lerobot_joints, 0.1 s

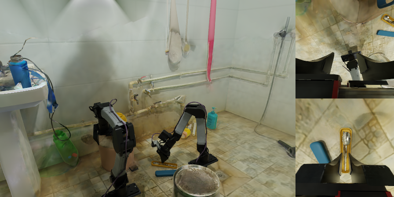R joints 43 97 29 10 -5 -7, 210 -102 45, 32 41 -85, 78 -63 -1, 20. L joints 6 70 82 -82 10 22, 209 319 332, 35 -13 -93, -30 -95 2, 80. Camera -817 584 958, 83 -45 -32, -48 -88 0
{"right_j1.pos": 43.1, "right_j2.pos": 97.2, "right_j3.pos": 28.8, "right_j4.pos": 9.7, "right_j5.pos": -4.5, "right_j6.pos": -6.8, "right_grip.pos": 23, "left_j1.pos": 6.4, "left_j2.pos": 70.1, "left_j3.pos": 81.6, "left_j4.pos": -82.0, "left_j5.pos": 9.7, "left_j6.pos": 22.3, "left_grip.pos": 92}

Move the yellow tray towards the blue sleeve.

{"right_j1.pos": 42.9, "right_j2.pos": 94.6, "right_j3.pos": 28.4, "right_j4.pos": 8.6, "right_j5.pos": -4.5, "right_j6.pos": -6.5, "right_grip.pos": 57, "left_j1.pos": -1.4, "left_j2.pos": 62.5, "left_j3.pos": 68.3, "left_j4.pos": -76.5, "left_j5.pos": 12.5, "left_j6.pos": 31.1, "left_grip.pos": 87}
